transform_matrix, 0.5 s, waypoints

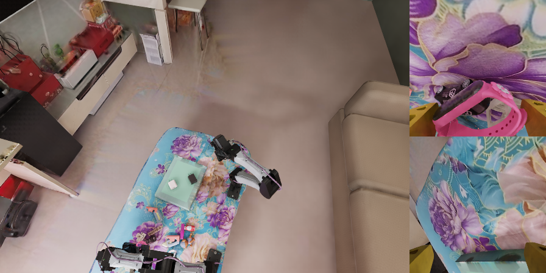R 187 -368 132, 46 -37 -80, -65 48 -59, 74. L 380 278 39, -14 -43 -89, 94 22 -25, 70. Camera 32 241 1269, 19 -50 -84, -94 -35 0
right matrix: -0.606 -0.647 0.462 0.187 -0.795 0.478 -0.373 -0.368 0.020 -0.594 -0.804 0.132; gripper: 0.074
left matrix: -0.304 0.943 -0.139 0.380 0.878 0.220 -0.426 0.278 -0.371 -0.251 -0.894 0.039; gripper: 0.070

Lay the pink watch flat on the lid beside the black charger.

right matrix: -0.606 -0.648 0.462 0.187 -0.795 0.478 -0.372 -0.367 0.020 -0.593 -0.805 0.132
left matrix: 0.031 0.992 -0.119 0.370 0.964 -0.061 -0.259 0.219 -0.265 -0.107 -0.958 0.112; gripper: 0.065
